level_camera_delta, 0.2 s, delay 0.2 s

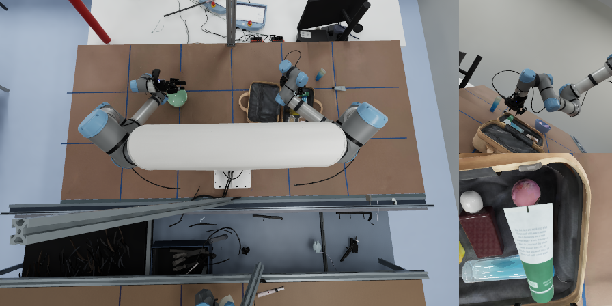R 524 1503 727, 62 79 -6, 20 -8 98, 50. L -286 1324 667, 100 0 2, 1 -50 -87, 57. Camera 1620, 0 98 18, 100 0 0

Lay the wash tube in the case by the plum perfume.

R514496511548546514501 L500500500500500500500
